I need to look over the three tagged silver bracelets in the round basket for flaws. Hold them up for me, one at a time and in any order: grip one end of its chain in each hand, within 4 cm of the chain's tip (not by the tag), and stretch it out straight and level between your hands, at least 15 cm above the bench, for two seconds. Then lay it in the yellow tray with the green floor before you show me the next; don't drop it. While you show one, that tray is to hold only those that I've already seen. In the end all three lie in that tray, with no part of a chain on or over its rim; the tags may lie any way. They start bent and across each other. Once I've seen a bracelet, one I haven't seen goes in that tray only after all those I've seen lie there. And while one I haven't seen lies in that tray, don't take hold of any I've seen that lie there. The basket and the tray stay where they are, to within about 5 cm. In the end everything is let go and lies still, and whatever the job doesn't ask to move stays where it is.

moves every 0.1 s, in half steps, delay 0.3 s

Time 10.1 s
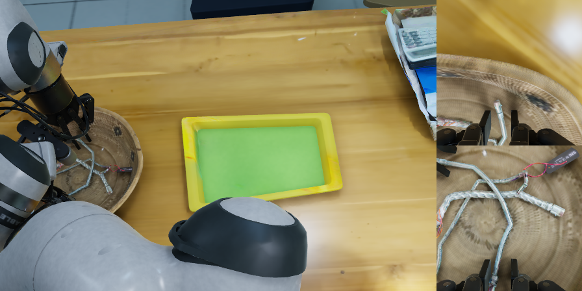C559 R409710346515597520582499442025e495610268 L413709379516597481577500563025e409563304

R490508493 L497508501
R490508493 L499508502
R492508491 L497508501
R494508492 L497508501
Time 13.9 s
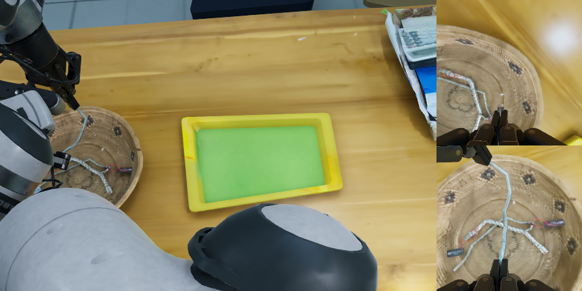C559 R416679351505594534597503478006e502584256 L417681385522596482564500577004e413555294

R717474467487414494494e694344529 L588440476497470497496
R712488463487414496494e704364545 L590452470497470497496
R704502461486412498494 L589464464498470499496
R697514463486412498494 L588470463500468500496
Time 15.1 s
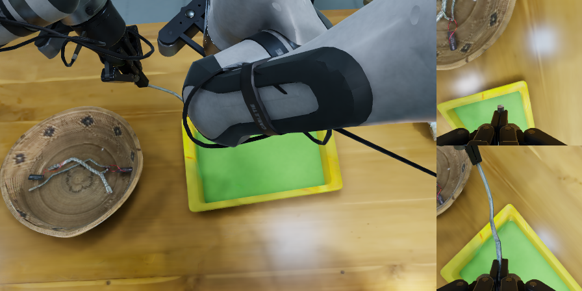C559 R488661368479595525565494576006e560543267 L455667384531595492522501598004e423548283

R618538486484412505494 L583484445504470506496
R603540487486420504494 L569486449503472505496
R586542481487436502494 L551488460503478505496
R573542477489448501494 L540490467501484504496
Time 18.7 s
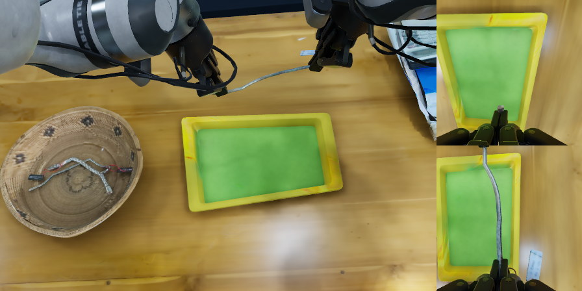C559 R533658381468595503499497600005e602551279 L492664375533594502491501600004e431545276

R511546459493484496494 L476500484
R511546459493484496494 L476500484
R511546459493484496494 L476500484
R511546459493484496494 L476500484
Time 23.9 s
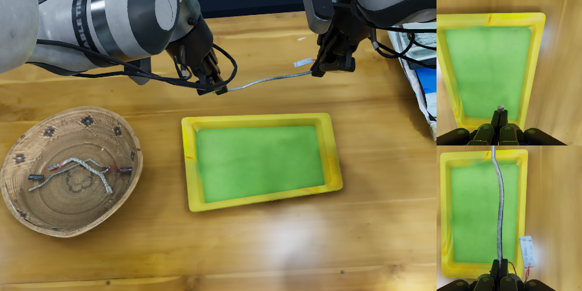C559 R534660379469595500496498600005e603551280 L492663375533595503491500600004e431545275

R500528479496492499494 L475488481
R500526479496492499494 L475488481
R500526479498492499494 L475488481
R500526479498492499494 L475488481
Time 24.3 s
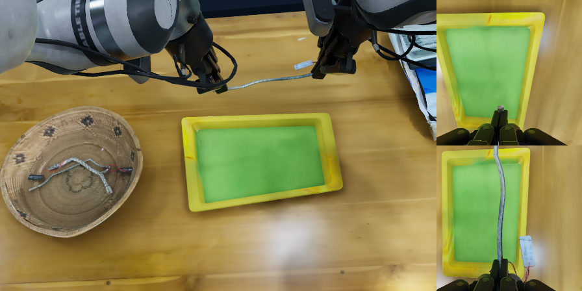C559 R534661379469595500495499600005e603551280 L492662375533595503491499600004e430545274

R500526479498492499494 L475488481
R500526479498492499494 L475488481
R500526479498492499494 L475488481
R500526479498492499494 L475488481
R500526479498492499494 L475488481
R500526479496492499494 L475488481
R500526479496492499494 L475488481
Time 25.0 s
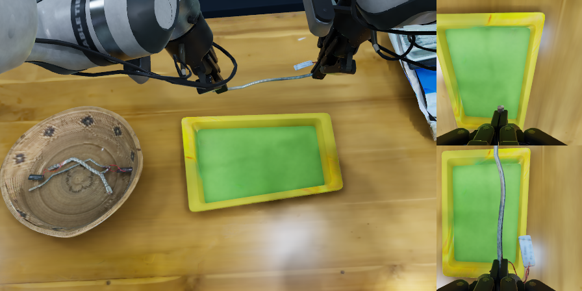C559 R534661379469595500495498600005e603551280 L492662375533595503491499600004e430545274

R500526479496492499494 L475488481
R500526479496492499494 L475488481
R500526479496492499494 L475488481
R500526479496492499494 L475488481
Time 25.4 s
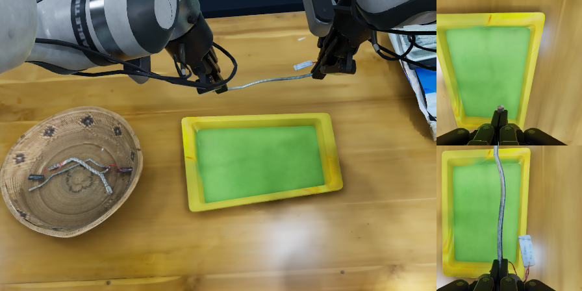C559 R534661379469595500495498600005e603551280 L492662375533595503491499600004e430545274

R500526479496492499494 L475488481
R500526479496492499494 L475488481
R500526479496492499494 L475488481
R500526479496492499494 L475488481
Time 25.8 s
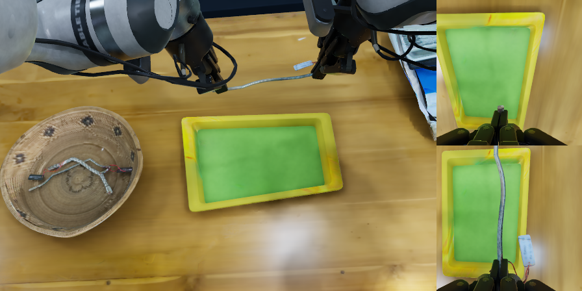C559 R534661379469595500495498600005e603551280 L492662375533595503491499600004e430545274

R500526479496492499494 L475488481
R500526479496492499494 L475488481
R500526479496492499494 L475488481
R500526479496492499494 L475488481
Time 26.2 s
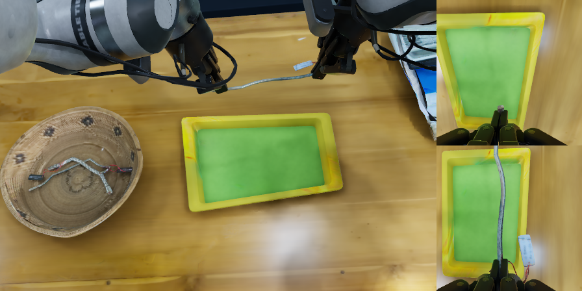C559 R534661379469595500495498600005e603551280 L492662375532595503491499600004e430545274

R500526479496492499494 L475488481
R500526479496492499494 L475488481
R500526479496492499494 L475488481
R500526479496492499494 L475488481
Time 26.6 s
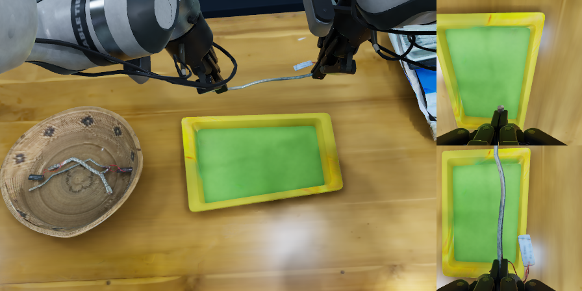C559 R534661379469595500495498600005e603551280 L492662375532595503491499600004e430545274

R500526479496492499494 L475488481
R499544479496492499494 L475508481
R497560476496492499494 L473526479
R492588474498494499494 L476560477498502506496
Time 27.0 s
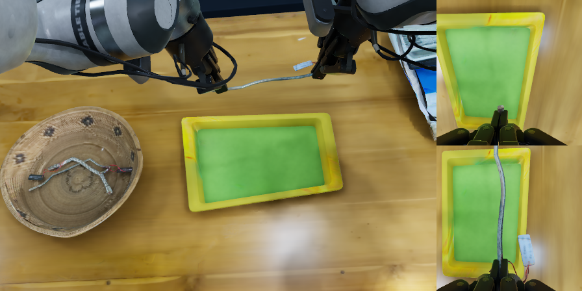C559 R534661379469595500495498600005e603551280 L492662375532595503491499600004e430545274

R486610472 L479590481
R480632470 L484618484501504504496
R475642467498498499494 L490634484501506503496
R469648465 L494640486501510503496
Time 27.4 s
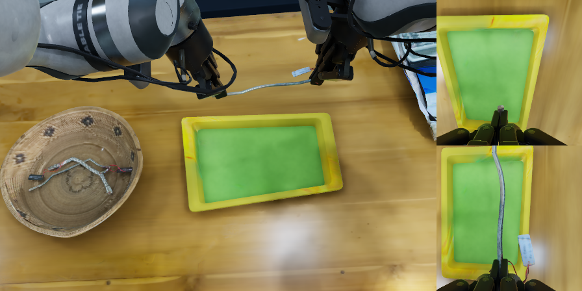C559 R534666378469595499494499600005e602552282 L491666373532595503491500600004e431546276

R462650462 L498640487502510501496
R460640462 L501626490502508501496
R458632461 L503610490503508499496
R460612462494500504494 L504586493503506499496
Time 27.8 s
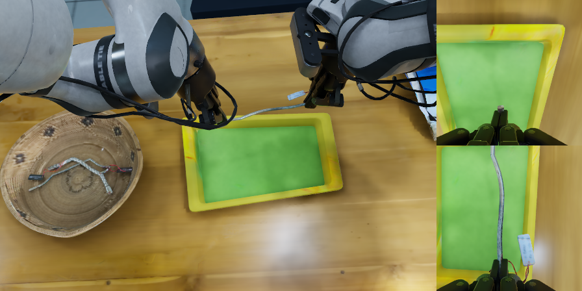C559 R533683377471596500494498600005e602556291 L491685372530595502491501600004e432550286

R461596464494500504494 L506564496503506499496
R462576467496500505494 L507542498503506497496
R464562469 L510528503503506497496
R466548470 L509514505503504497496
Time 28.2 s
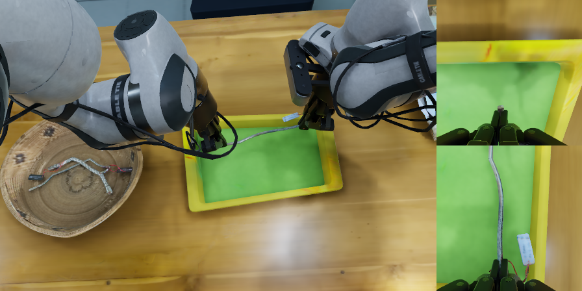C559 R532699376471596500494498600005e601562300 L490703370529596501492501600004e434557297

R467540471 L511506506501504496496
R467532471495498503518 L511500506503504497520
R467528471495498503518 L510496507503504497520
R467526471495498503517 L511494506503504497519
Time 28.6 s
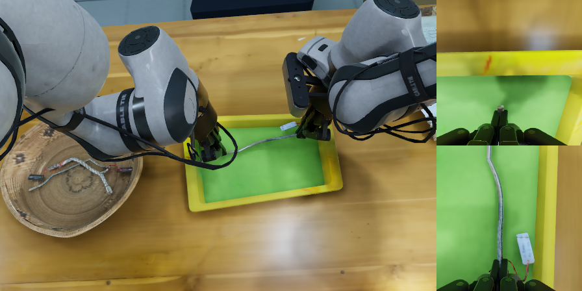C559 R531705376471596501495498600005e601566303 L489709369529596501492501600004e434560300

R465526466495498503507 L511492506503504497510
R461526464494498504500 L510492507503504497500
R465524466494498504500 L510492507503504497500
R475518473e491506510 L511492506503504497500
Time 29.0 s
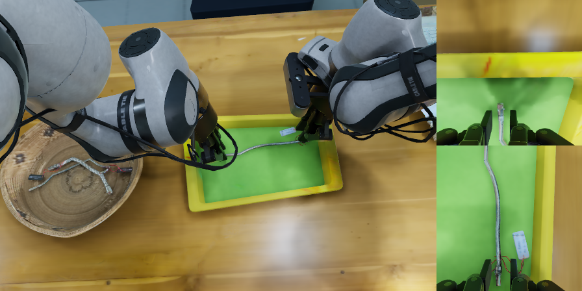C559 R532705376471596501495497600023e601566304 L489710369529596501492501600023e435561301

R490510484e492500504 L510494503
R500502494 L508494501
R504496499 L506496500
R504494499
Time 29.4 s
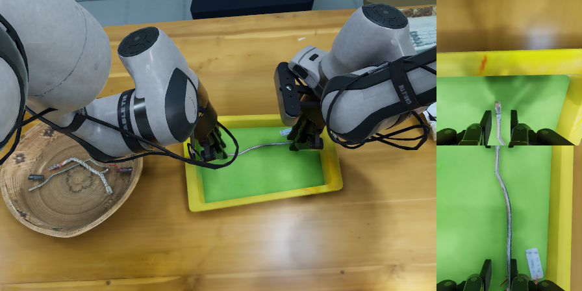C559 R527709372470595498494500600024e600568306 L490709370530595502493500600024e435561301

R504494499
R504494499
R505496497
R505496497
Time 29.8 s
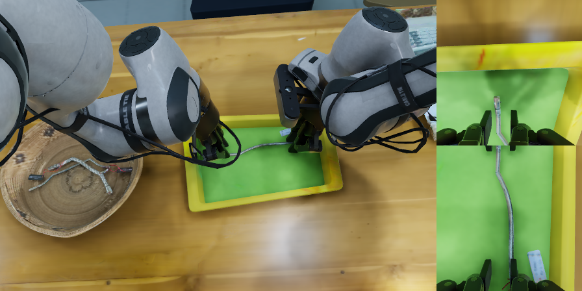C559 R526709372469595498495500600024e600568307 L491709370530595502494500600024e435561301

R505496497
R504496499
hold
hold
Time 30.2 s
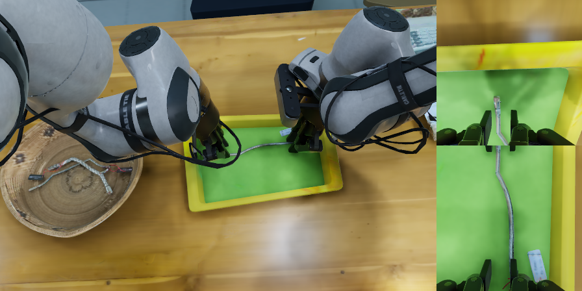C559 R527709372469595498495500600024e599568306 L491709370530595502494500600024e435561301

hold
hold
R494482498 L494480498
R492464499 L492462498
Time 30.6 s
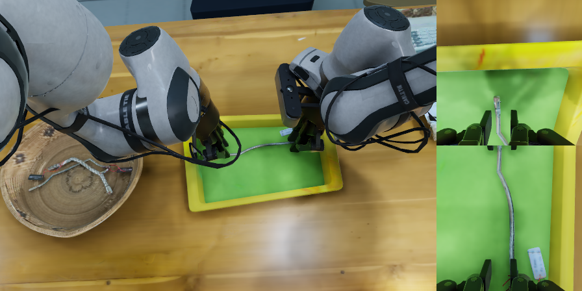C559 R527708372469595499494500600024e599567306 L491709370530595502494500600024e435560301

R478430497500502500500 L478428497
R467402491499504497500 L463398492
R435388479497518495500 L422382487496498501500
R405386467498530493500 L384378481497494503500
R373418457497544491500 L348408476496494505500
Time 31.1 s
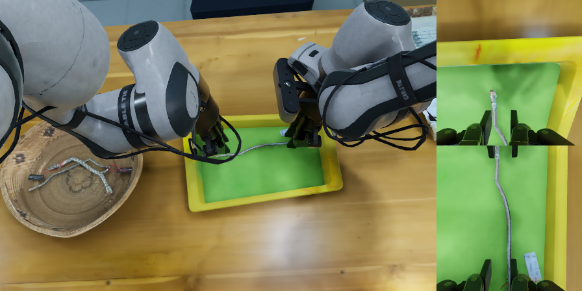C559 R525704373468595499495499600024e598565304 L491704372531595503494499600024e434558298

R354448451497550491500 L329440470496492507500
R340478455497554491500 L324474466496492507500
R334494461499556491500 L328496466496492505500
R333502469500558494500 L334508467494494504500
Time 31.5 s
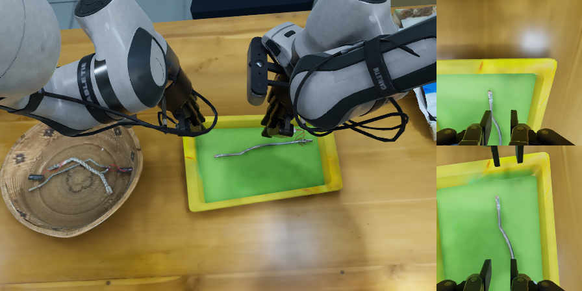C559 R509689369468595503508500600024e589557297 L477689374531595504491499600024e429550287

R330502481500558494500 L338510469495494503500
R328504486501556496500 L343508472495494503500
R327508490499556496500 L344504475497494503500
R325516490499556496500 L347504474497494503500
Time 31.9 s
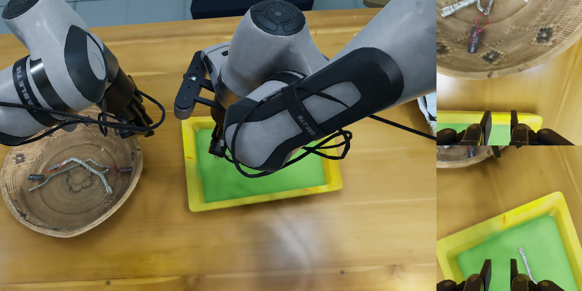C559 R484688360473596509533501594024e570554295 L451688372528596505485499599024e424547281

R325528490497556495500e372560518 L349504474497494503500
R339536492496552494500 L362502472496494501500
R354544497496546494500 L374504474496496501500
R382546506496536492500 L399502476
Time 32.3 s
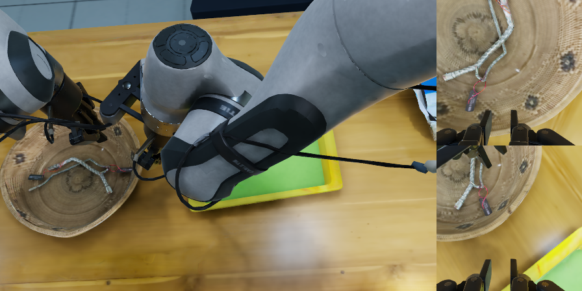C559 R458686355476596516556500583024e552556293 L427690372526596507480498598024e419547281

R405546515498526493500 L418502482
R434544521498518493500 L442502485
R455542523500514494500 L457502490494502500500
R476538524501510492500 L473504491494504500500
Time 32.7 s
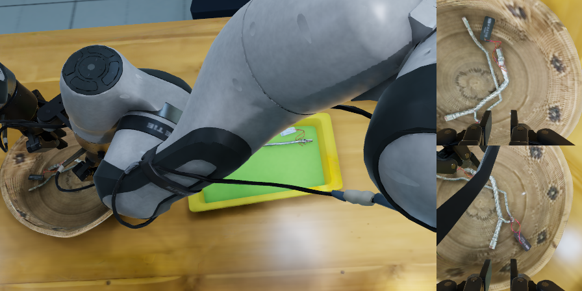C559 R436686350479596518571502571024e539561293 L409691369525596508476498597024e415547280

R489536522501508492500 L483504493494504500500
R494532517501506492500 L487504494494504500500
R500532515501506492500 L489506494494504500500
R500532513501506492500 L489506494496504501500
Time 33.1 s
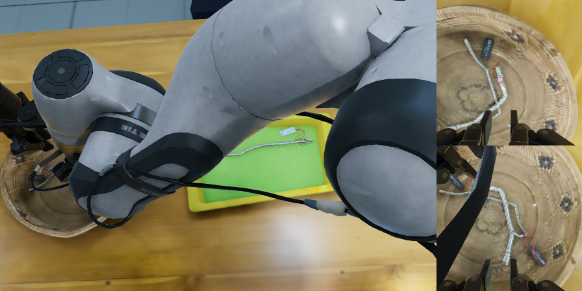C559 R429687351480596519574502568024e534565294 L403691368525596508476498597024e413547280

R501532511501506492500 L490506493496504501500
R499528510500506494500 L491504495
R498520508 L492504498
R496510505 L496502499
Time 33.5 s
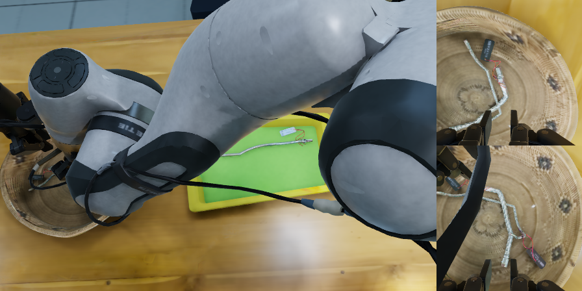C559 R429688352482596519574501567024e533567295 L403691368525597507477498597024e413547280

hold
R500496500
R503494499
R505494497
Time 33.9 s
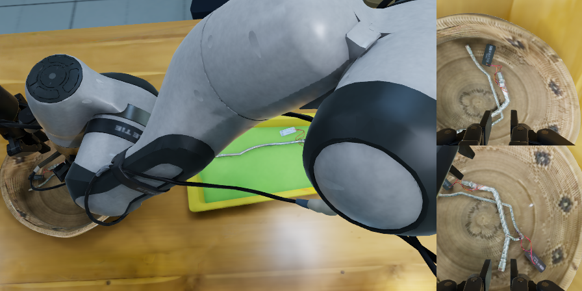C559 R429692353484597519576500565024e531569297 L402691368525597506478500598024e413547281

R505496497
R505496497
R505496497
R505496497
R505496497
R505496497
R505496497
R506498496
R506500496
R506500496
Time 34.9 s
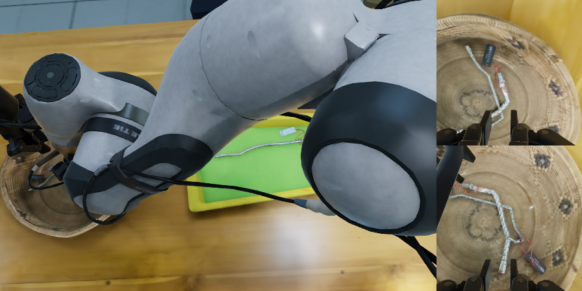C559 R428692353484597519576500565024e531570297 L402691368525597506478500598024e413547281

R503500497
hold
hold
hold
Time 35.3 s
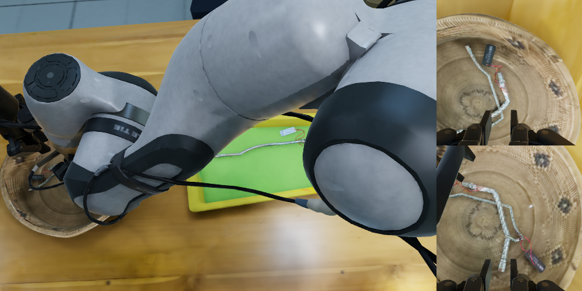C559 R429691353484597519576499565024e531569296 L402691368525597506478500598024e413547281

hold
R500520500499506502500 L500518500500488500500
R500540500499512502500 L497536501500478500500
R498556499499520502507 L496556501500468500500
R489564501501520503507 L495566503499464502500
R483564501501518503500 L497568503497464501500
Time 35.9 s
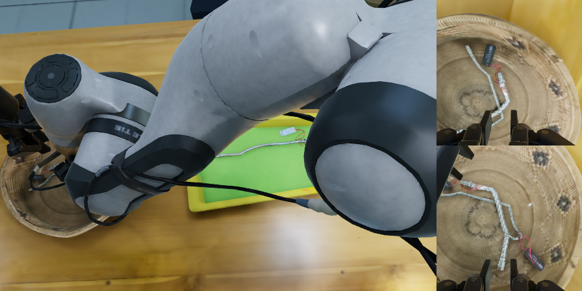C559 R429692353485597519576499565024e532569296 L402692368525597506478500598024e413547281

R479550501501512504500 L499552504497472501500
R477544505501508504500 L500542506499480502500
R475536511503504505500 L499536508499486502500
R475534513503502505500 L499532508501488503500
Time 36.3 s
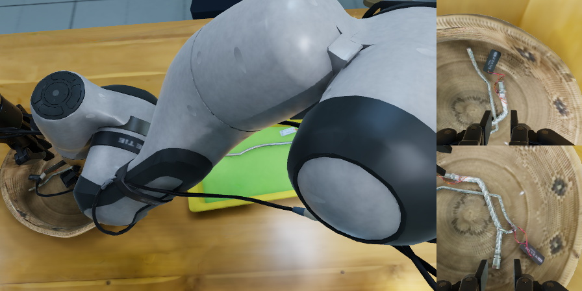C559 R432699352488597520582498557031e529571296 L401699367524597509465500594024e412549285

R473534512 L498532508500490500500
R474536510 L498532508500490500500
R474530510 L498528508502492501500
R474530510 L496528511501494503500
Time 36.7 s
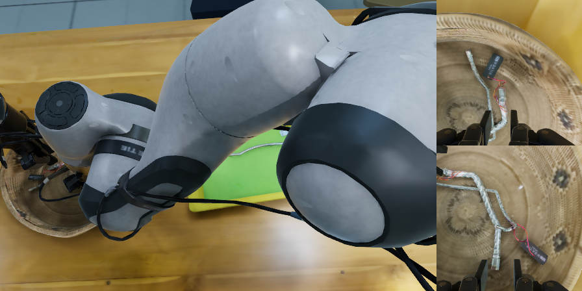C559 R432702352489597521584498554031e527572296 L401703367524597510461501592024e411551288

R471530512 L496528511
R471526512 L494524511
R471522512 L494520511
R474520510 L494516513
